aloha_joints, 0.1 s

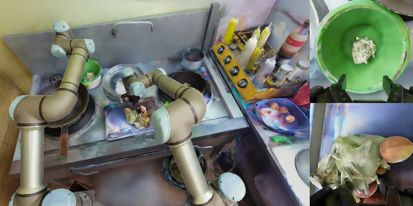R joints 115 -47 72 -98 -88 96, 534 33 29, -29 -10 -95, 90 31 -31, 52. L joints 83 -35 31 -99 -89 -5, 903 402 198, 20 0 -98, 1 100 0, 67. Camera -121 -46 1085, 56 -3 -83, -9 -100 -2
[1.451, -0.607, 0.542, -1.720, -1.562, -0.090, 0.76, 2.004, -0.817, 1.262, -1.702, -1.542, 1.681, 0.59]

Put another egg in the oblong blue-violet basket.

[1.451, -0.608, 0.543, -1.720, -1.562, -0.090, 0.76, 2.004, -0.817, 1.262, -1.702, -1.542, 1.681, 0.49]
